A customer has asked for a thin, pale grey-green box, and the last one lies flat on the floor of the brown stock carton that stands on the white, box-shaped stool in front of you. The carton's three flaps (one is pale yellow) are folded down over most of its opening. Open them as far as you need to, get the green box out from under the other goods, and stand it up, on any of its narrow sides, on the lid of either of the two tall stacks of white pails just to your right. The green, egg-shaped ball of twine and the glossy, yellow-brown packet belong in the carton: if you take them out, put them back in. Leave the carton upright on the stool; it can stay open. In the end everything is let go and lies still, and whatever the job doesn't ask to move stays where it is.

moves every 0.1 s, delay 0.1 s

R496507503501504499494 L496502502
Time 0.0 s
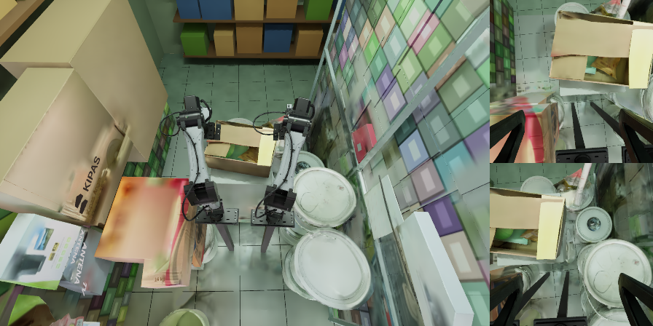C560 R544697395503587549600499495098 L455699402506590543600497493098

R491513505502508499494 L491504503500500498500
R480530509503518498482 L480508508499500496500
R473539511506528497485 L473513512499501494500
R471549512507538496476 L469516516499503492500
R475552513508546496483 L469515516500505491500
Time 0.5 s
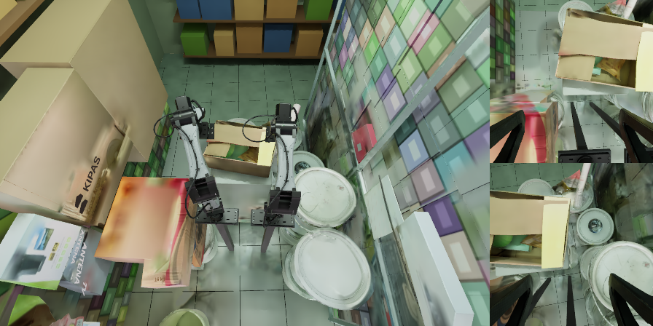C560 R533709401509586550599497488074 L446702404507591542600494498098

R478552514509550495475 L469514516501506490500
R480553518511551494483 L469511518503506490500
R479553520514551493476 L469506520505506491500
R477551521517550492483 L468504521506505492500
R475548522519548492476 L471503519506505492500
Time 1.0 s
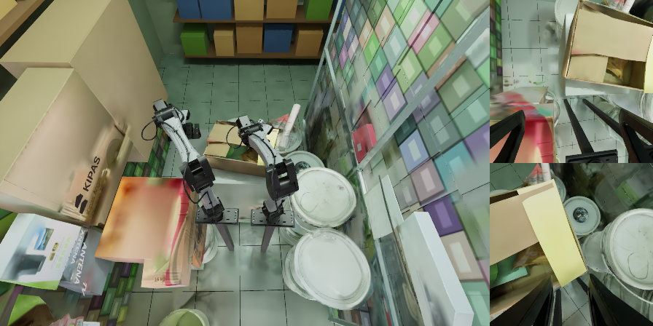C560 R517736407541583538581487443033 L430711409518591537598481499098

R472541526522546493483 L473503517505504493500
R473530527524540495486 L482500513505504494500
R474525525524535497493 L488497510505504496500
R481515520521526498491 L495493507505503497500
R485508516518519499500 L498491505504503498500
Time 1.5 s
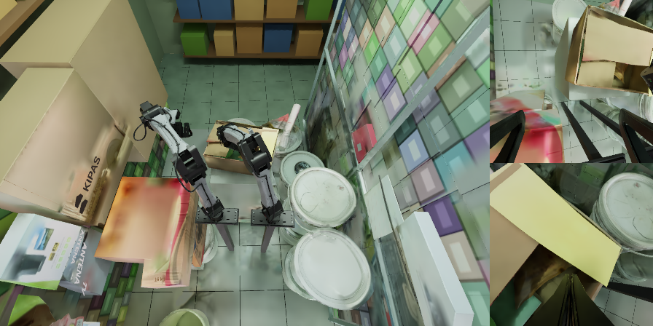C560 R506757414565573520543485411002 L421715414525589538597475497098

R492500511514511499500 L500492504504502498500
R494496509511506499500 L500493504504501499500
R496495507508503499500 L500494504503501499500
R497495507507501498500 L500494503503501498500
R497496506505500498500 L499495503503501499500
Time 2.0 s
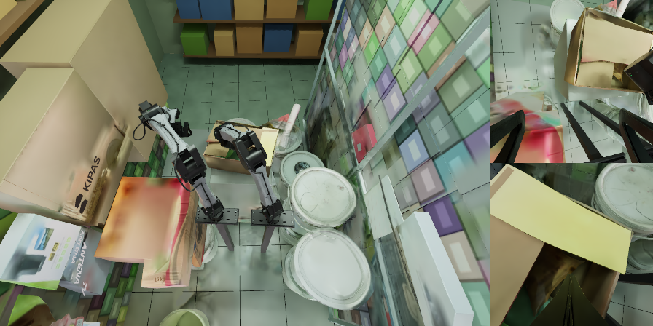C560 R504759416567572518531494405000 L421714414526588539596474495098

R497496506505500498500 L500497502
R497497505504500498500
R499498503
hold
hold
